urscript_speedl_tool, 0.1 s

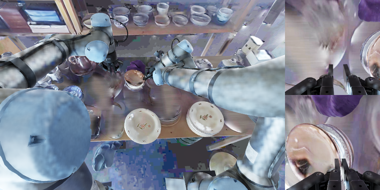R 34 653 530, -64 77 -4, 77 64 2, 6. L -156 593 517, 0 100 0, 100 0 5, 17. Camera 753, 2 85 53, 100 -3 0

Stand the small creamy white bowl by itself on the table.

speedl(in_tool([-0.010, -0.066, -0.136, 0.00, 0.00, 0.00]), a=5) # right
rq_move(254) # right
speedl(in_tool([0.000, 0.000, 0.000, 0.00, 0.00, 0.00]), a=5) # left
rq_move(202) # left
